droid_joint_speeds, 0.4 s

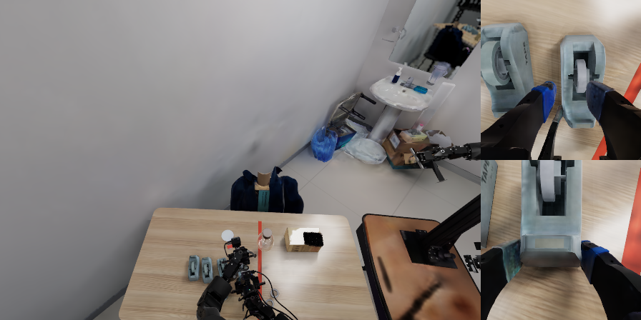R joints 11 -9 -52 51 18 -30 -9, 300 74 25, 73 22 -65, 30 -96 1, 46. L joints -34 -12 38 68 -28 44 76, 354 107 89, 23 7 -97, 27 -96 -1, 28. Camera -69 66 1278, 68 4 -73, 6 -100 -1

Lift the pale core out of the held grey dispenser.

[-0.01, 0.00, 0.01, 0.00, 0.01, -0.01, 0.03, 0.99, 0.04, 0.17, -0.13, -0.05, 0.25, 0.00, 0.07, 0.71]
